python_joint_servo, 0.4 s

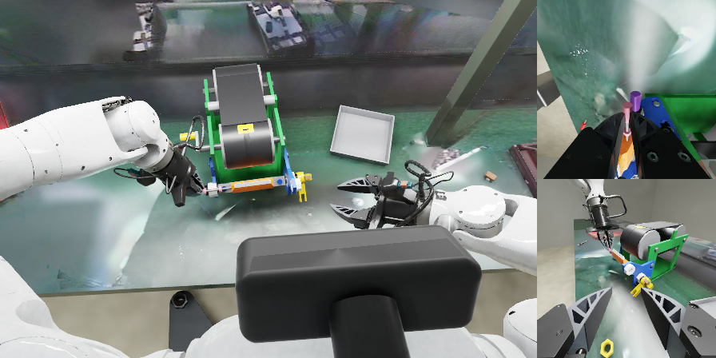R joints -56 -13 12 -109 51 -12 18, 360 -127 170, 42 81 -41, 89 -46 0, 46. L joints -1 -42 35 -85 133 -19 42, 430 183 113, 2 -35 -94, 100 10 -1, 12. Camera 11 48 872, 50 -3 -87, -5 -100 0
right.servo_j([-0.981, -0.222, 0.215, -1.901, 0.898, -0.209, 0.323])
right.gripper.move(0.046)
left.servo_j([-0.025, -0.734, 0.609, -1.487, 2.330, -0.324, 0.727])
left.gripper.move(0.012)

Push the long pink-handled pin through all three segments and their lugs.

right.gripper.move(0.047)
left.servo_j([-0.023, -0.728, 0.608, -1.495, 2.330, -0.318, 0.717])
left.gripper.move(0.038)
